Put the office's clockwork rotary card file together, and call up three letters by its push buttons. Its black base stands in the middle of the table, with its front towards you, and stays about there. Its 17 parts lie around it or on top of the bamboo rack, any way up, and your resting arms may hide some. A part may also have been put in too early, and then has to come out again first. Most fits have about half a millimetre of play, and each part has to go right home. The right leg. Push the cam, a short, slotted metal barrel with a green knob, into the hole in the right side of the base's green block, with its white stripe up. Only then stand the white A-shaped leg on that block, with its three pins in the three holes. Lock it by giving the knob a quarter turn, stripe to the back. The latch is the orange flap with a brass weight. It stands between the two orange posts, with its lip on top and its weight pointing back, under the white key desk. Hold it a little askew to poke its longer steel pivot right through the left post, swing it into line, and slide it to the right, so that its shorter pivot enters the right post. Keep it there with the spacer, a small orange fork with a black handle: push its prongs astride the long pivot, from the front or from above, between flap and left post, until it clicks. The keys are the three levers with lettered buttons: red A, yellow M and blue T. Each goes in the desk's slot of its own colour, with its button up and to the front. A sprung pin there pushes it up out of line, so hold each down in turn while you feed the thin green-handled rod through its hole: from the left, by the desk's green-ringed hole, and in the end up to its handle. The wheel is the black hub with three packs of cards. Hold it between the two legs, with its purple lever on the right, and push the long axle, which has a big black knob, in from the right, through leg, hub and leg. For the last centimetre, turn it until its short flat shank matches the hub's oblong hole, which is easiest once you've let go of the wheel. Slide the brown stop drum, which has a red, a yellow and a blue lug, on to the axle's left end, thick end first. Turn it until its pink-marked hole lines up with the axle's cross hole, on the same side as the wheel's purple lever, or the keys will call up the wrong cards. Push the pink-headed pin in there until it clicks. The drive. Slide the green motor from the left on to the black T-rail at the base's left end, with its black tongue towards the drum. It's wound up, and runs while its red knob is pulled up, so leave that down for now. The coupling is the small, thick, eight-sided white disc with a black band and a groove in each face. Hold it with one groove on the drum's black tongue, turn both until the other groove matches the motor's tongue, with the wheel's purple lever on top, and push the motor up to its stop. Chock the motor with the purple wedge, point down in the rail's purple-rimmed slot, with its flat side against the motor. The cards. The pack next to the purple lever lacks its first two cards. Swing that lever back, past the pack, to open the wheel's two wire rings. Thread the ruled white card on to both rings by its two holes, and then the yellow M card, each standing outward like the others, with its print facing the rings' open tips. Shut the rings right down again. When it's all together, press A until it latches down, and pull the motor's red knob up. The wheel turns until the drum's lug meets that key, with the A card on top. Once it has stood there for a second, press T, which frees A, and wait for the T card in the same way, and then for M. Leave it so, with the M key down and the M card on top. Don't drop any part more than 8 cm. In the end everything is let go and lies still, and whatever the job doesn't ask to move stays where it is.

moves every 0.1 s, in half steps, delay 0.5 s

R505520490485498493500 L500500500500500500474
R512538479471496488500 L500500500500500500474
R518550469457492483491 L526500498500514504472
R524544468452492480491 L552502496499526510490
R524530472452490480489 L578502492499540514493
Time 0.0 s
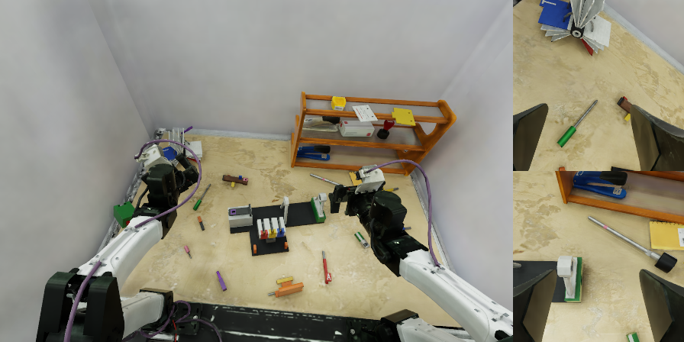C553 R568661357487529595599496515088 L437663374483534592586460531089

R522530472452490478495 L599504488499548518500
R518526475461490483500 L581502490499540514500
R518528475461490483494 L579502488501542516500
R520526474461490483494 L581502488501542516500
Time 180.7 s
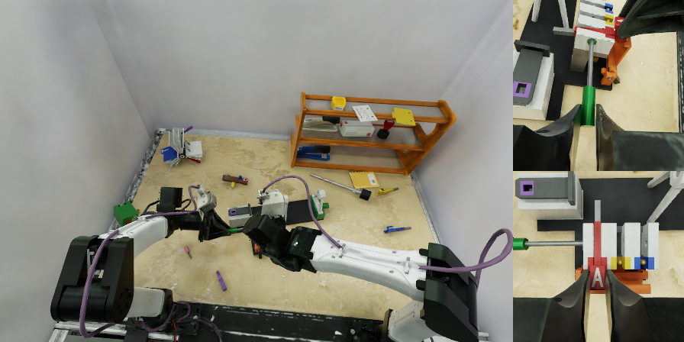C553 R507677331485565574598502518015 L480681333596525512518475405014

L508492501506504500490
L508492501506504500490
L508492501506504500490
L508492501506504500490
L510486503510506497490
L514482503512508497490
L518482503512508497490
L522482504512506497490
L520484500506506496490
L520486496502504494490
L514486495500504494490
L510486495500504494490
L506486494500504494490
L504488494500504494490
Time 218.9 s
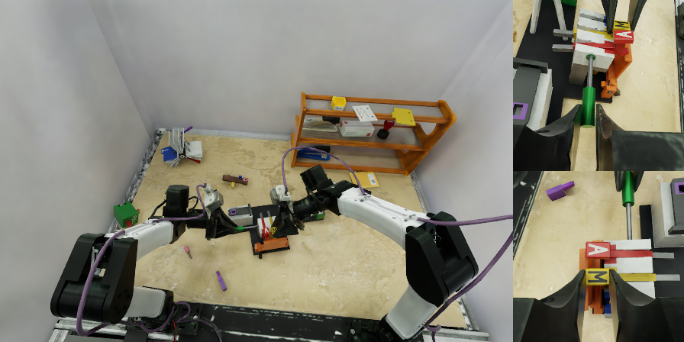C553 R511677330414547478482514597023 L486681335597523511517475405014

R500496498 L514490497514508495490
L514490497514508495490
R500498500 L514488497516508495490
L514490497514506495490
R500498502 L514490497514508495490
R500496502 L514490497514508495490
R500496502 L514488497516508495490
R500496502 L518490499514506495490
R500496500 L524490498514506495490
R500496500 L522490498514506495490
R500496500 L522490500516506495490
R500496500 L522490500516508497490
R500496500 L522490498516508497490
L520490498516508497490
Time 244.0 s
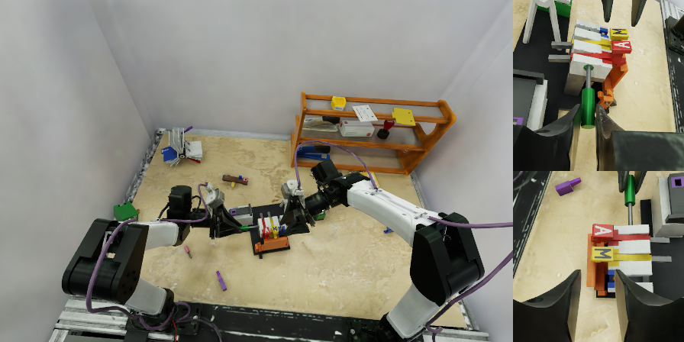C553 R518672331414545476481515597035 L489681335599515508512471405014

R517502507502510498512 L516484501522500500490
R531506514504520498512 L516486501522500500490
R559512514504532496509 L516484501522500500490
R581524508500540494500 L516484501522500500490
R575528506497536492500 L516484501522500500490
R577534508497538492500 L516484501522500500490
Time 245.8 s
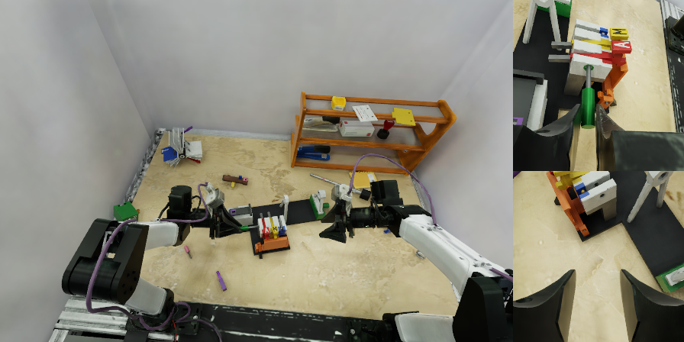C553 R549674333414546521529511595046 L489681335599515508512471405014

R582538502495540492500 L516484501522500500490
R574540500495536492500 L516484501522500500490
R580540502493540492500 L516484501522500500490
R581538504495540492500 L516484501522500500490
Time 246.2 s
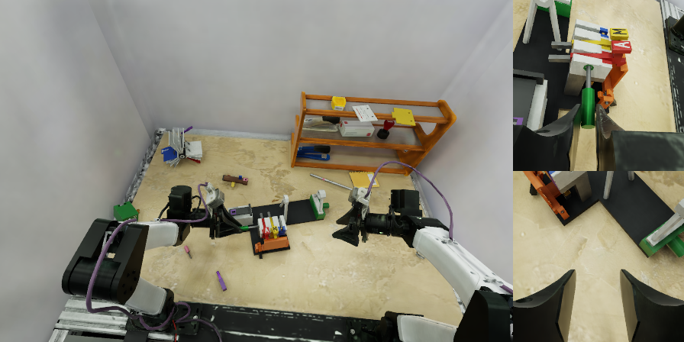C553 R561677334419547537546510588046 L489681335599515508512471405014

R572538502494536494500 L516484501522500500490
R583538504496540494500 L516484501522500500490
R585540504496542494500 L516484501522500500490
R576540502494538496500 L516484501522500500490
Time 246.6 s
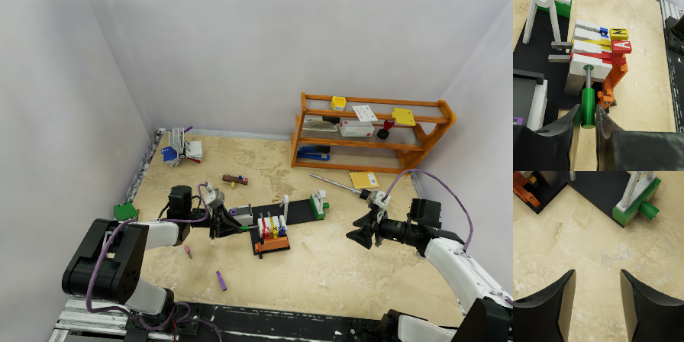C553 R573678335428547551562508578046 L489681335599515508512471405014

R582540502496540496500 L516484501522500500490
R585538506496542496500 L516484501522500500490
R578540502496540496500 L516484501522500500490
R578542502494540498500 L516484501522500500490
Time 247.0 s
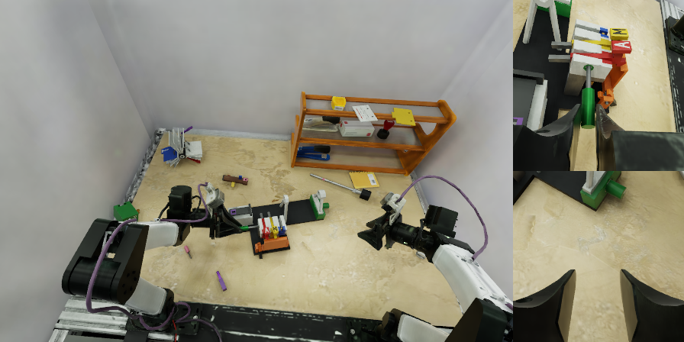C553 R586681336441548565576507565046 L489681335599515508512471405014

R572544500494538498500 L516484501522500500490
R572544500494538500500 L516484501522500500490
R556542498494532500500 L516484501522500500490
R548540498492526501500 L516484501522500500490
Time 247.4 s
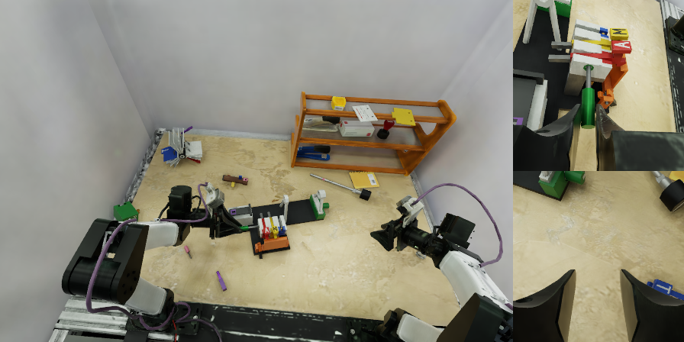C553 R597682337453548574585505552046 L489681335599515508512471405014

R540538495492524501500 L516484501522500500490
R538540493490522503500 L516484501522500500490
R533540491490522503500 L516484501522500500490
R527540492490520503500 L516484501522500500490
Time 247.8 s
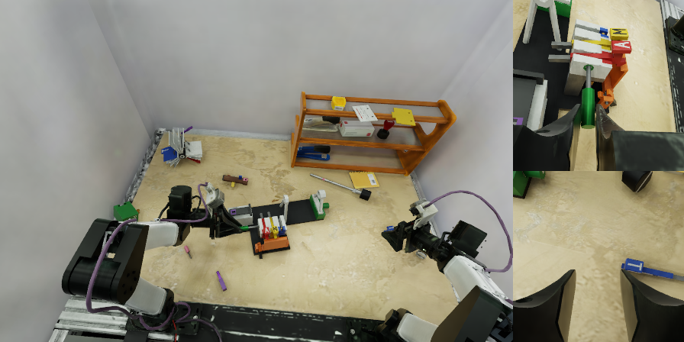C553 R608685337467547582593504536046 L489681335599515508512471405014

R525540490490518503500 L516484501522500500490
R523540490490518503500 L516486501522500500490
R525540488490518503500 L516484501522500500490
R519538488492516503500 L516484501522500500490
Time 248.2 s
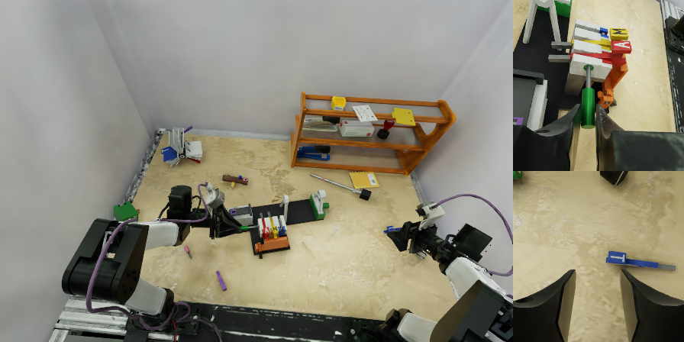C553 R612686337472547584595504530046 L489681335599515508512471405014

R513534491492512503500 L516484501522500500490
R509532491492510503500 L516484501522500500490
R507532491492510503500 L516484501522500500490
R505530492492510503500 L516484501522500500490
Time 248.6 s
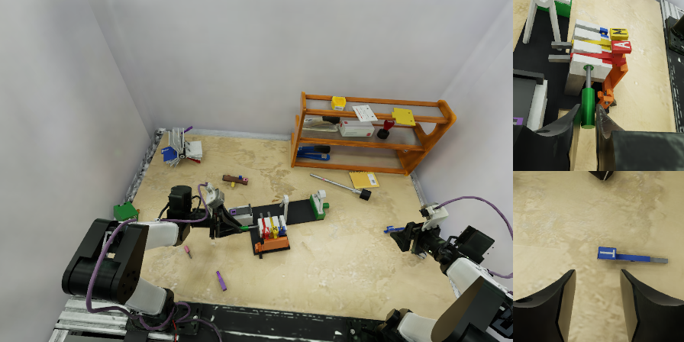C553 R615687337476548585597504525046 L489681335599515508512471405014

R505530492492510503500 L516486501522500500490
R505528492492508503500 L516484501522500500490
R506516496494506502500 L516484501522500500490
R504506500 L516484501522500500490
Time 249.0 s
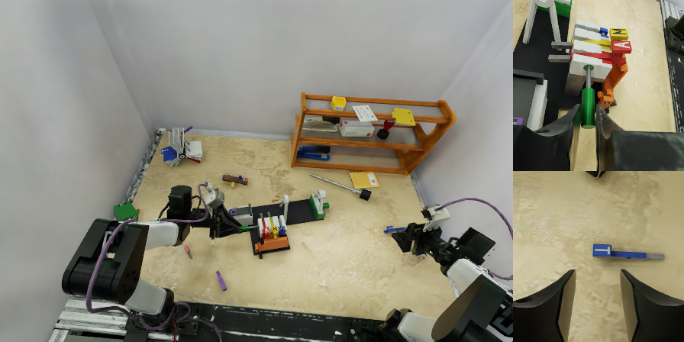C553 R616688337478548585597504523046 L489681335599515508512471405014

L516484501522500500490
L516484501522500500490
L516484501522500500490
L516484501522500500490
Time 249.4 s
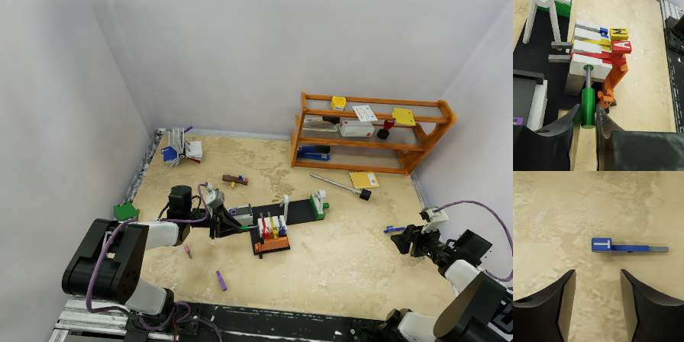C553 R617691336480550584598506520046 L489681335599515508512471405014

L516484501522500500490
R499504516502500498500 L516486501522500500490
R500508532504502498500 L516486501522500500490
R502508530 L516486501522500500490
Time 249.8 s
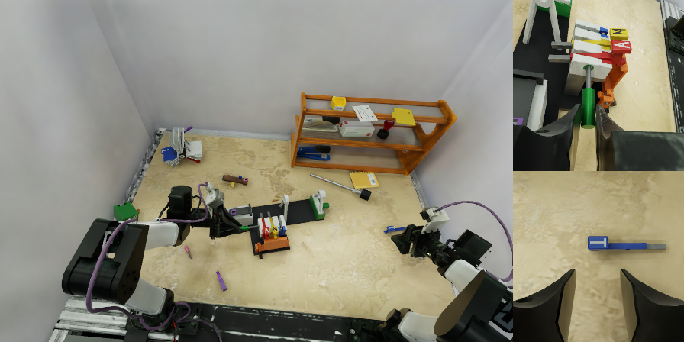C553 R618692336481551584598506518046 L489681335599515508512471405014

R496512532 L516484501522500500490
R496512530 L516484501522500500490
R494512529 L516484501522500500490
R494512527 L516484501522500500490
R498508524 L516484501522500500490
R498506524504500498500 L516486501522500500490
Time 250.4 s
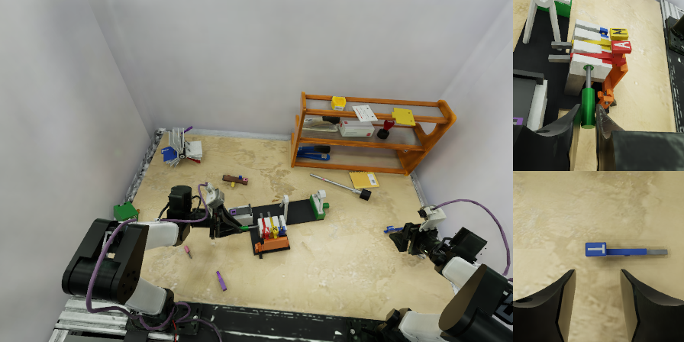C553 R618693338482551584598507517046 L489681335599515508512471405014

R496508522502498500500 L516484501522500500490
R494508521 L516486501522500500490
R493506519 L516484501522500500490
R495500516 L516484501522500500490
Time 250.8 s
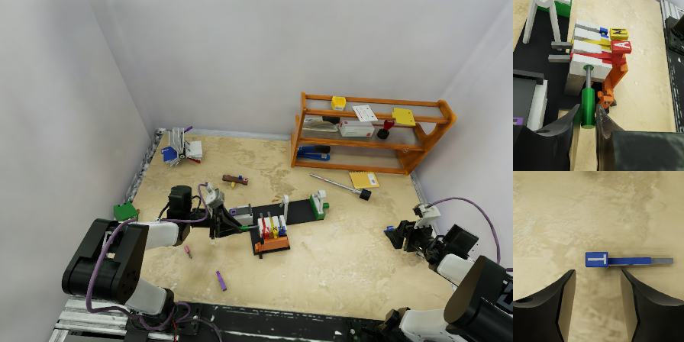C553 R617696342482550585598507517046 L489681335599515508512471405014

R499496514 L516484501522500500490
R501496510 L516486501522500500490
R499496508 L516486501522500500490
R499498508 L516484501522500500490
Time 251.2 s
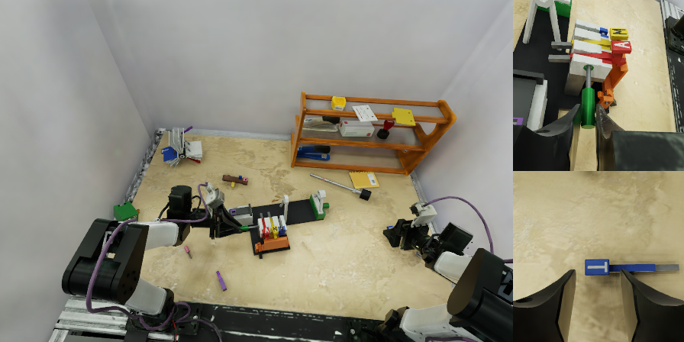C553 R615698344481551584598508517046 L489681335599515508512471405014

R498498506 L516484501522500500490
R498498506 L516486501522500500490
R500496504 L516484501522500500490
R500496504 L516484501522500500490
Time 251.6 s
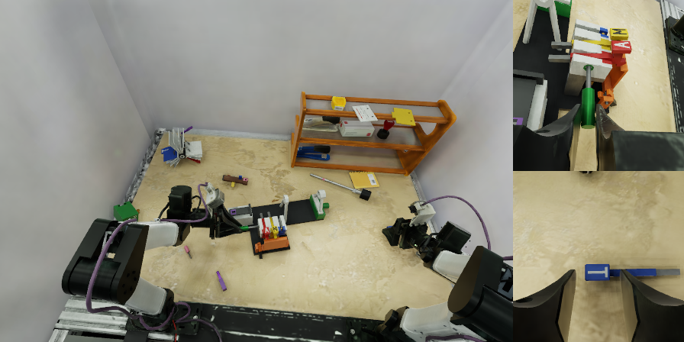C553 R616698345482550585598507517046 L489681335599515508512471405014

R502496504 L516486501522500500490
R502496504 L516484501522500500490
R502496502 L516484501522500500490
R502496504 L516484501522500500490
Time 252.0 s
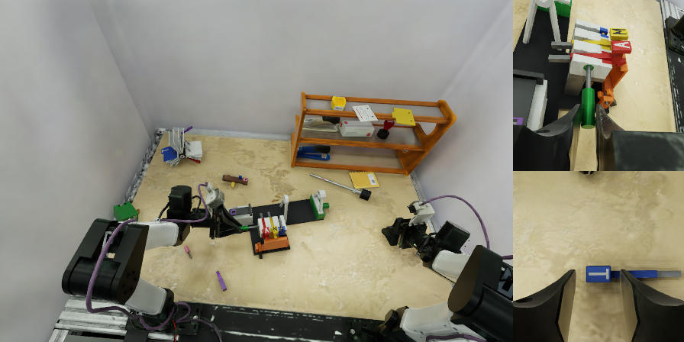C553 R615698345482550585598507517046 L489681335599515508512471405014

R502496502 L516484501522500500490
R502498502 L516486501522500500490
R502498502 L516484501522500500490
R502496502500500500463 L516484501522500500490
R502496502500500500463 L516486501522500500490
R502498502500500500472 L516486501522500500490
R502498502500500500487 L516484501522500500490
R502498502500498500487 L516484501522500500490
R502498502500498500487 L516484501522500500490
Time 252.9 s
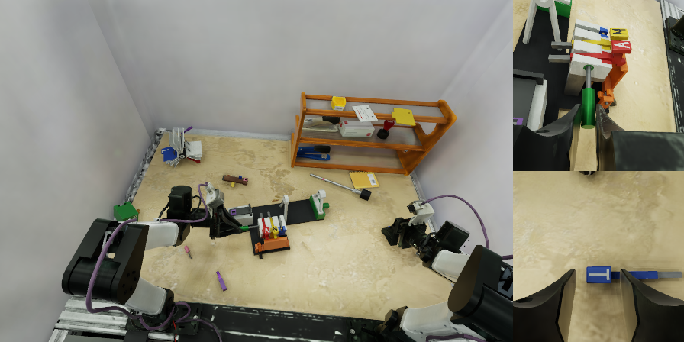C553 R615698345482550585598507517042 L489681335599515508512471405014

R498486496496500502490 L516484501522500500490
R493476488492500505490 L516486501522500500490
R495456492496500502490 L516486501522500500490
R502436500504500498490 L516484501522500500490
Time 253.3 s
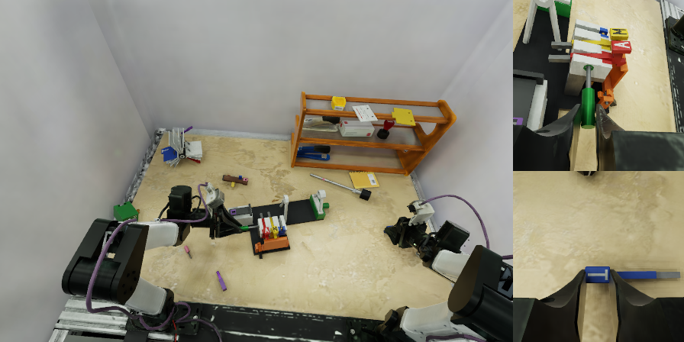C553 R615698346482550585598506517023 L489681335599515508512471405014

R502450502 L516484501522500500490
R500474498 L516484501522500500490
R495494492 L516486501522500500490
R495500492 L516486501522500500490
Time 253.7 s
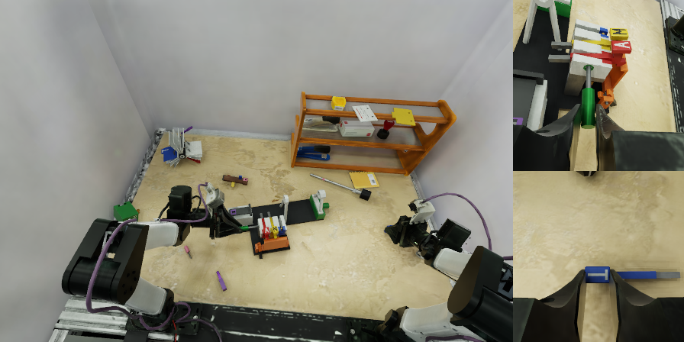C553 R615697345481551584598508517023 L489681335599515508512471405014

R498496496 L516484501522500500490
R500494498 L516484501522500500490
R500494500 L516484501522500500490
R500496500 L516486501522500500490
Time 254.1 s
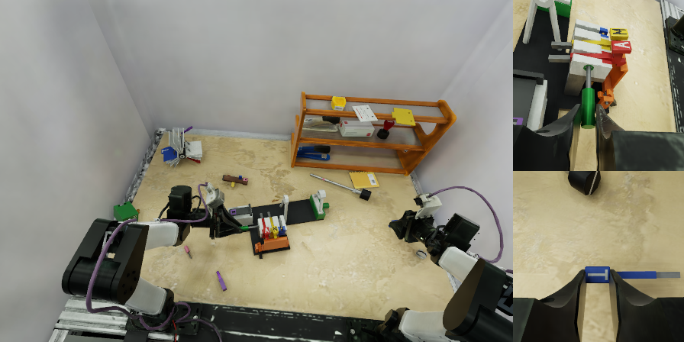C553 R616690346482550585598506517023 L489681335599515508512471405014

L516486501522500500490
L516486501522500500490
L516484501522500500490
L516484501522500500490
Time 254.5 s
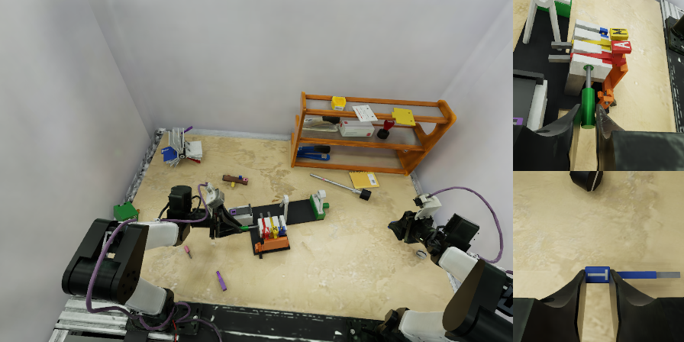C553 R615690346481550584598507517023 L489681335599515508512471405014

L516484501522500500490
R471498488496488500490 L516486501522500500490
R442496474492478503490 L516484501522500500490
R417496464488468505490 L516486501522500500490
R401494459488460505490 L516484501522500500490
R394498458486458505490 L516484501522500500490
R403498459486462505490 L516484501522500500490
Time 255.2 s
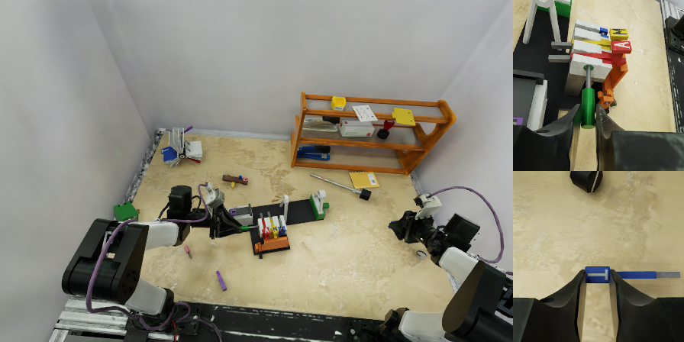C553 R615689346482550584598507517023 L489681335599515508512471405014

R403494459488462505490 L516486501522500500490
R405490461488462505490 L516486501522500500490
R411488465490464505490 L516484501522500500490
R409484467490462505490 L516484501522500500490
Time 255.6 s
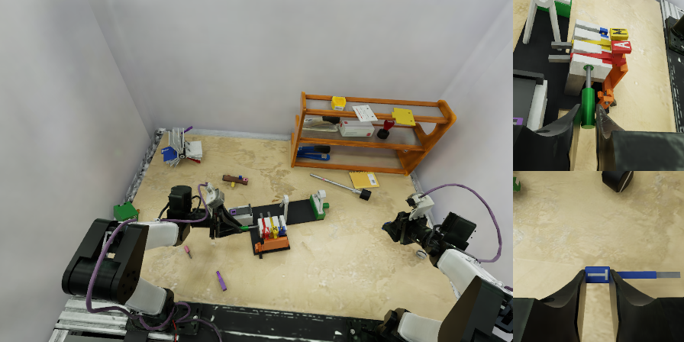C553 R606686342472552580595507529023 L489681335599515508512471405014

R409480467492462505490 L516486501522500500490
R413480469492464503490 L516486501522500500490
R411478469492462503490 L516484501522500500490
R410478471492460503490 L516484501522500500490
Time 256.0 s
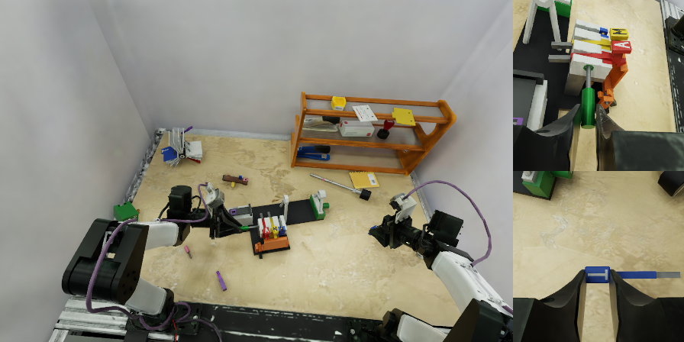C553 R592685337458555572589509545023 L489681335599515508512471405014

R420480474492464503490 L516484501522500500490
R418480476492462503490 L516486501522500500490
R416480476490460503490 L516486501522500500490
R426482482492464503490 L516486501522500500490
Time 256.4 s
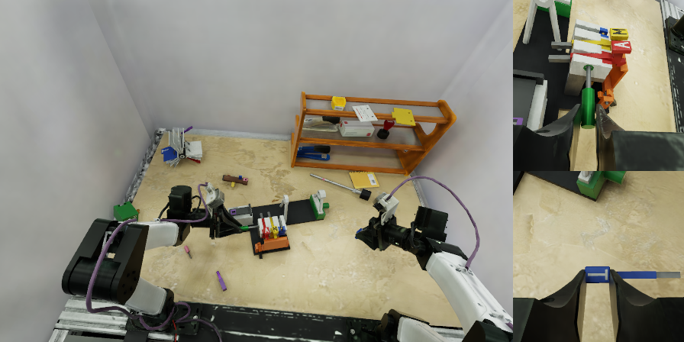C553 R577682333444557560578511562023 L489681335599515508512471405014

R423484484488462505490 L516486501522500500490
R420486482488460505490 L516484501522500500490
R433488485488464503490 L516486501522500500490
R427484486488460505490 L516484501522500500490
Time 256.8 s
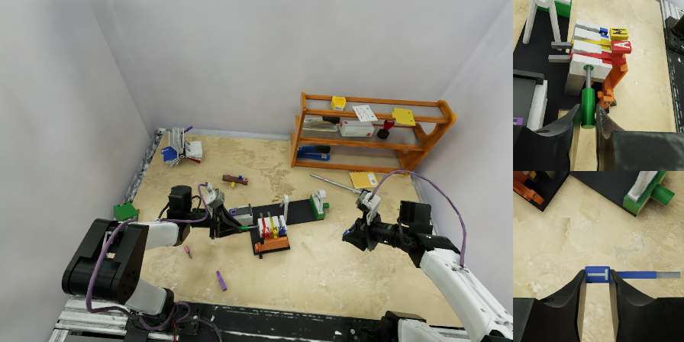C553 R566678330435558549566512574023 L489681335599515508512471405014

R425482486488456503490 L516486501522500500490
R439488487488464503490 L516484501522500500490
R431486485488458505490 L516484501522500500490
R433486485486456505490 L516484501522500500490
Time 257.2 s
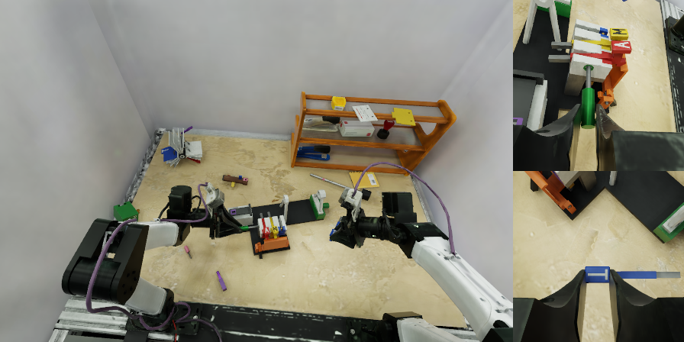C553 R552675329425558532549515586023 L489681335599515508512471405014

R419480488484448505490 L516486501522500500490
R409476487484442505490 L516486501522500500490
R415478484484444505490 L516484501522500500490
R425480484484450505490 L516486501522500500490
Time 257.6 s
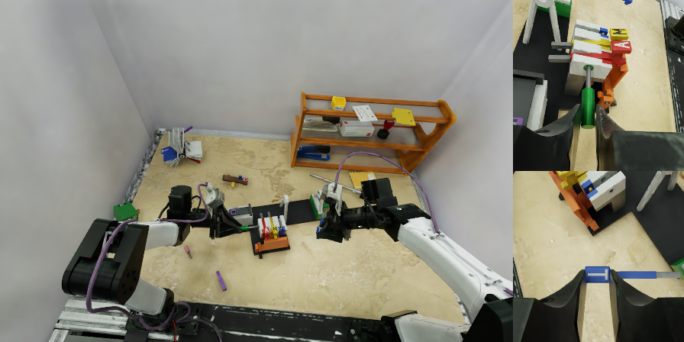C553 R544672329421559518534517592023 L489681335599515508512471405014

R442486480484460503490 L516486501522500500490
R454494481486468503490 L516486501522500500490
R463500483486474503490 L516486501522500500490
R465504487488478503490 L516484501522500500490
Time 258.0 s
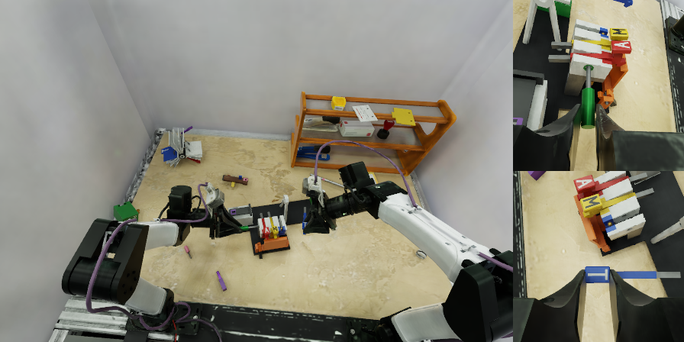C553 R530668331419558496509520597023 L489681335599515508512471405014

R471506488488482503490 L516484501522500500490
R479512486488486503490 L516486501522500500490
R485516487490490503490 L516486501522500500490
R489518487490492503490 L516486501522500500490
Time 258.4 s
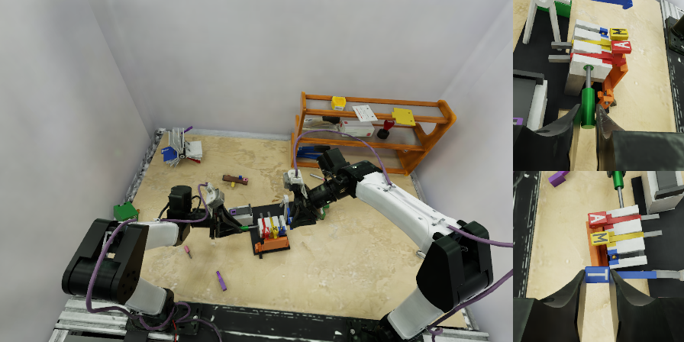C553 R522665333420558482493521597023 L489681335599515508512471405014

R491520485490494503490 L516486501522500500490
R493524485488494503490 L516484501522500500490
R493528483488494503490 L516486501522500500490
R495528482488494503490 L516486501522500500490
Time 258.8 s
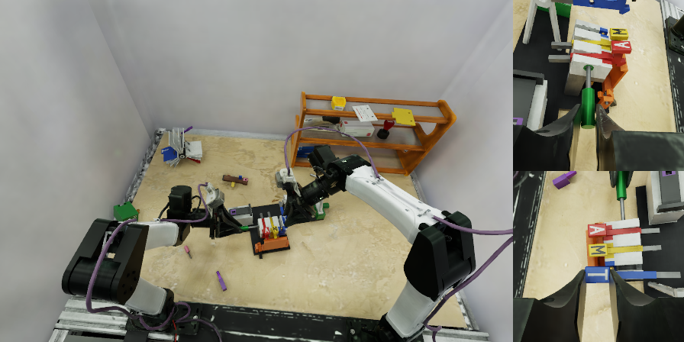C553 R519666333421557477488522597023 L489681335599515508512471405014

R494528480486494501490 L516486501522500500490
R494526480486494501490 L516486501522500500490
R496524480486496501490 L516486501522500500490
R496522480486496501490 L516486501522500500490
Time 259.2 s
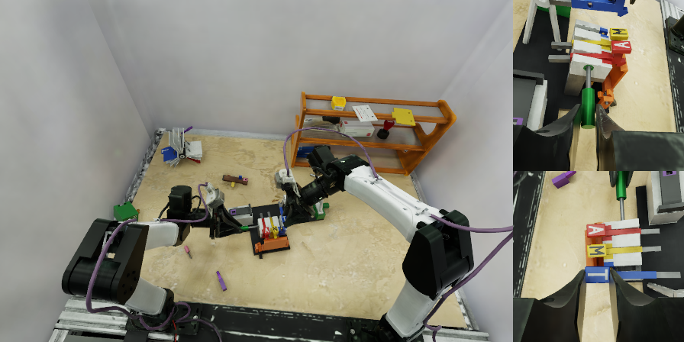C553 R518666334421557477487522597023 L489681335599515508512471405014

R496520480486496501490 L516484501522500500490
R497520482488496501490 L516484501522500500490
R497516484490496501490 L516486501522500500490
R499506488494498500490 L516486501522500500490
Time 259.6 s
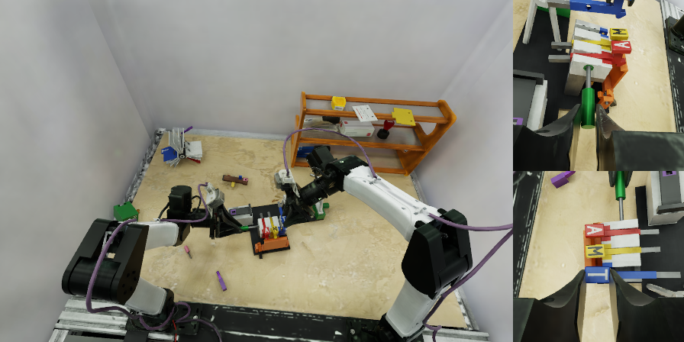C553 R518667334421557477487522597023 L489681335599515508512471405014

R500498494 L516484501522500500490
R502496498 L516484501522500500490
L516486501522500500490
L516486501522500500490
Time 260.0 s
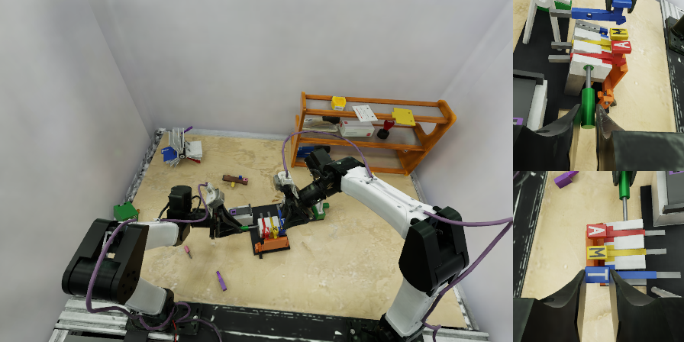C553 R518670333421556474486525596023 L489681335599515508512471405014

L516486501522500500490
L516484501522500500490
L516486501522500500490
R500500502 L516486501522500500490
